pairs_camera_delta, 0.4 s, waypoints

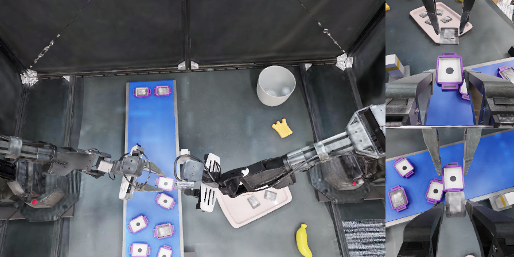R -22 159 898, -71 16 68, 18 -90 40, 28. L -93 157 923, 84 34 42, -18 91 -39, 37. Camera 1019, 0 -39 -92

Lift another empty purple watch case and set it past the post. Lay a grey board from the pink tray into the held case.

R: position x=-29 y=-3 z=+5 rotation rx=+0.1 ry=+0.0 rz=+0.0 grip=-6 | L: position x=+0 y=+0 z=+0 rotation rx=+0.0 ry=-0.1 rz=+0.1 grip=-11
